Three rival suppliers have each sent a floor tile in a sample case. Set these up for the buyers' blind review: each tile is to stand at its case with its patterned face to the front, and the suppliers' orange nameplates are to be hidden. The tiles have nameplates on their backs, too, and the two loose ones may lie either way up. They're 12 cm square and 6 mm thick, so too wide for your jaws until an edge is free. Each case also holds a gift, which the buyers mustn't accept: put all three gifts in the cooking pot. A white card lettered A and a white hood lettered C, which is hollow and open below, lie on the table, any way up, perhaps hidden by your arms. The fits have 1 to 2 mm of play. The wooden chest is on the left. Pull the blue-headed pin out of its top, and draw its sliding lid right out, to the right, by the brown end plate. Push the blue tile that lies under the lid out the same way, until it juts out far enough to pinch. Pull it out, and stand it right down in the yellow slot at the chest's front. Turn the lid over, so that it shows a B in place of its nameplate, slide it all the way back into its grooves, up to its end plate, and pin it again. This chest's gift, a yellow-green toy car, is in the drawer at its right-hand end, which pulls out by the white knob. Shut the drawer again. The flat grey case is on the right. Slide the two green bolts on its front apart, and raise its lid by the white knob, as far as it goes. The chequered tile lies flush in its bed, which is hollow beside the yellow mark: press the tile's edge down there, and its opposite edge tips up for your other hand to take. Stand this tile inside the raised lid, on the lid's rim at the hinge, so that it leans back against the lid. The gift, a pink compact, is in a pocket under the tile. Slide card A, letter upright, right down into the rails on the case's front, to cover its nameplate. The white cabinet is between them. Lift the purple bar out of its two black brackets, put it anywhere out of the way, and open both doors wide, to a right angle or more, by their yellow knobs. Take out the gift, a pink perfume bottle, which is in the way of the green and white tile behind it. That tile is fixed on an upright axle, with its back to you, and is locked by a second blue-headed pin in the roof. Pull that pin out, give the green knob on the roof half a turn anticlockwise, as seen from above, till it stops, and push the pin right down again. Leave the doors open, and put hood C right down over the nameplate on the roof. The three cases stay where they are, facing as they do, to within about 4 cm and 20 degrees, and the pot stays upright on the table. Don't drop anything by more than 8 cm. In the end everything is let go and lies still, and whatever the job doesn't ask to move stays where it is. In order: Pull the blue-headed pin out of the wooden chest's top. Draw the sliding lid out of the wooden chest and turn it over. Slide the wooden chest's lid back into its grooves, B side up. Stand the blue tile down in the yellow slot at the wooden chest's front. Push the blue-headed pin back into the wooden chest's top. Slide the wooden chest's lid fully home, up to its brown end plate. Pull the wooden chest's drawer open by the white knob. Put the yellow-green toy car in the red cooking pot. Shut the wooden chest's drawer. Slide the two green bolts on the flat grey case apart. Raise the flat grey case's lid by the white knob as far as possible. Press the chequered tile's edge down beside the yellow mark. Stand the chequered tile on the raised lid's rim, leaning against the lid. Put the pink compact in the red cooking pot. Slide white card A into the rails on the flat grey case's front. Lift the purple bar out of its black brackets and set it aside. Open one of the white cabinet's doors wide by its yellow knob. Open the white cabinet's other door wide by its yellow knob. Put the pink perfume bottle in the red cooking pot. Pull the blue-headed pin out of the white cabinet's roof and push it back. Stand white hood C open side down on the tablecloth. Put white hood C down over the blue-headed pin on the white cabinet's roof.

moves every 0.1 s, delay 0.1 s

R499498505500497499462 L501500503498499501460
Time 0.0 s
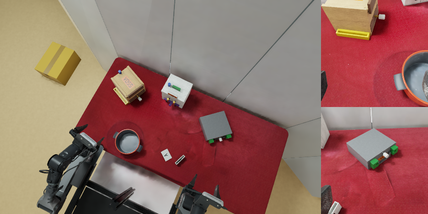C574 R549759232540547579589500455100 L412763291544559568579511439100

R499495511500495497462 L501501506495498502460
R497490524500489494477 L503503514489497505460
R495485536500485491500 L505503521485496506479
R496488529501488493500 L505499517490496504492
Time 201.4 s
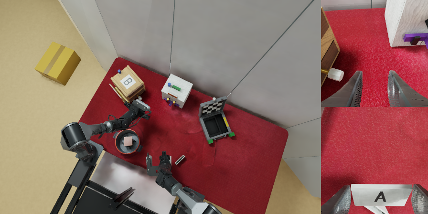C574 R501801253503595530495470595061 L473793336545561565583497445025

R502493511506510509490 L536516496505499499500
R502495509504507507490 L526511497504499499500
R504496518506507506490 L527510498505498498500
R505497528507508506490 L531512498506497498500
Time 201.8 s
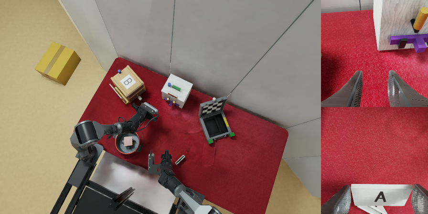C574 R501799256498594535507466594061 L483798335545558568583500445025

R506497535509509507490 L537514497506496497500
R504498528507506504490 L526510498505497498500
R506498531507507504490 L524510498505497497500
R510498537508508505490 L527511498506496496500
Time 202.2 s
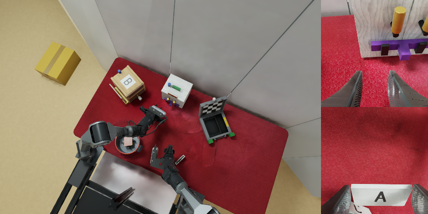C574 R503798265495591542519459589061 L494802334544552573585501447025

R512497544509509506490 L533513497507495495500
R507497533507506504490 L522509497505497497500
R509497532507506505490 L514505498503497497500
R514498535508507505490 L510503499503498497500
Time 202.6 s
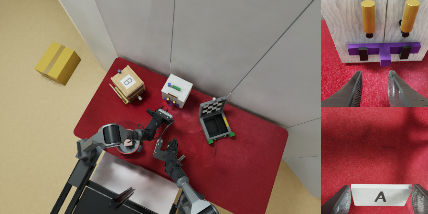C574 R507797276495587550530454584061 L503807333544546578587502450025

R519498541509508506490 L512504499503498497500
R513498532507505505490 L509503499502498498500
R515498530507505505490 L504501500
R519499532507506506490
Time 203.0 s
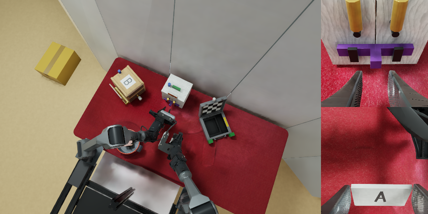C574 R513797286494582557540450577061 L506808333543543580588501452025

R524499536508507507490
R517499528506505506490
R520499526506504506490
R525500526506505507490
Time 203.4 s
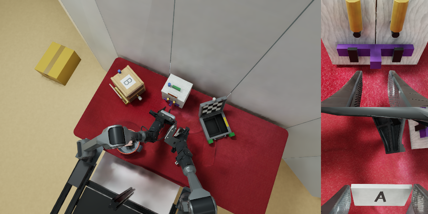C574 R520797295494578563550448569061 L506808333543542580588500453025

R531501529507506508490
R522500523505504506490
R523501520505503507490
R529502519505504508490
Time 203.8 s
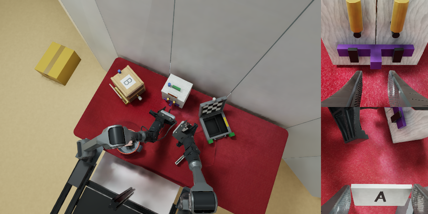C574 R529797302493573568560448561061 L506808333543542580588500453025

R535504520506505510490
R525503515505503508490
R526503511505503508490
R531504508505503510490
